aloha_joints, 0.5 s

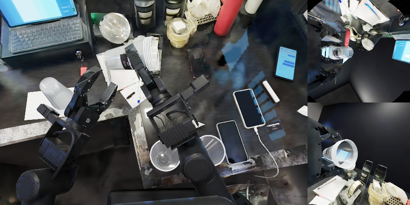R joints -2 -4 32 -125 -73 3 -26, 499 68 256, 88 48 6, 20 -26 -94, 77. L joints 24 20 4 -134 128 17 11, 441 142 234, 87 -48 14, -1 26 97, 91. Camera 154 10 747, 37 0 -93, 1 -100 0
[0.414, 0.354, 0.064, -2.336, 2.235, 0.292, 0.193, 0.84, -0.027, -0.076, 0.561, -2.173, -1.270, 0.044, -0.459, 0.71]

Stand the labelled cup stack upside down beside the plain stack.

[0.232, 0.354, -0.063, -2.261, 2.205, 0.197, 0.240, 0.85, -0.080, -0.150, 0.630, -2.166, -1.310, -0.056, -0.481, 0.58]
